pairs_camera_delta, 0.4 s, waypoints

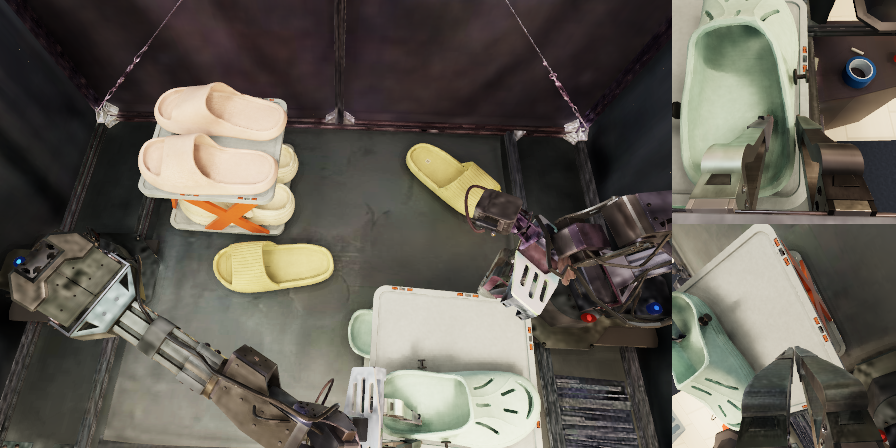R 217 94 593, -41 44 80, 50 -63 60, 0. L 111 295 577, 70 34 63, -7 91 -41, 19. Camera 850, 0 -40 -91

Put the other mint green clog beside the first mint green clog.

R: position x=+0 y=+0 z=+0 rotation rx=+0.0 ry=+0.1 rz=+0.0 | L: position x=+1 y=+1 z=+0 rotation rx=-0.3 ry=+0.1 rz=+0.0 grip=-19
